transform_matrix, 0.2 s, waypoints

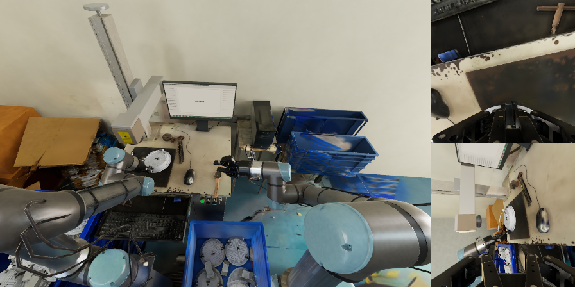R 425 44 262, 24 91 -33, -8 -32 -94, 46. L 478 444 86, 36 -14 -92, 21 98 -6, 13. Camera -64 26 952, 68 4 -73, 8 -100 1
right matrix: 0.967 -0.083 0.243 0.425 -0.257 -0.319 0.912 0.044 0.002 -0.944 -0.330 0.262; gripper: 0.046
left matrix: -0.906 0.214 0.365 0.478 0.176 0.975 -0.135 0.444 -0.385 -0.058 -0.921 0.086; gripper: 0.013

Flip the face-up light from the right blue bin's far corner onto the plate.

right matrix: 0.966 -0.087 0.243 0.421 -0.259 -0.321 0.911 0.027 -0.001 -0.943 -0.333 0.277; gripper: 0.045
left matrix: -0.920 0.104 0.378 0.510 0.093 0.995 -0.048 0.500 -0.381 -0.009 -0.925 0.050; gripper: 0.000
